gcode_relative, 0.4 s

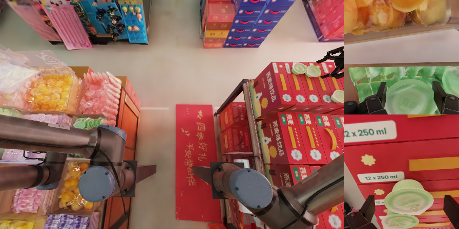R 543 -751 361, 3 50 -86, -100 8 1, 87. L 150 616 92, 0 0 -100, 13 99 0, 61. Camera 74 -6 1017, 32 2 -95, 2 -100 -2

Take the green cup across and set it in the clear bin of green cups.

T1 G91 G1 X0.0 Y0.8 Z-10.6 A0.0 B0.0 C0.0 S87.6
T2 G91 G1 X0.0 Y-0.9 Z-15.9 A0.0 B0.0 C0.0 S46.1
